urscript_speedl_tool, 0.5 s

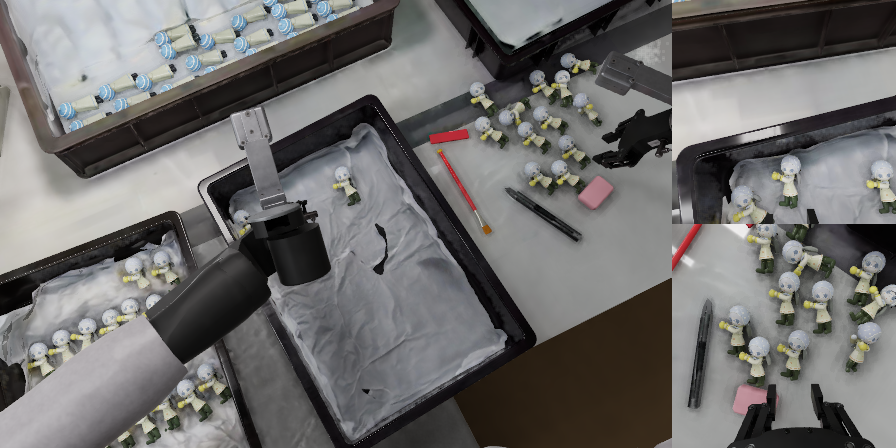R 421 890 406, -32 94 16, 50 3 87, 33. L -89 887 299, -14 89 43, 95 0 31, 32. Camera 961, 0 95 30, 100 0 0

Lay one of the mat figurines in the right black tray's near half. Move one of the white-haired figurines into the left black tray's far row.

speedl(in_tool([0.003, -0.002, 0.072, -0.05, -0.02, 0.07]), a=5) # right
rq_move(138) # right
speedl(in_tool([-0.002, 0.003, 0.070, 0.00, 0.02, 0.01]), a=5) # left
rq_move(140) # left
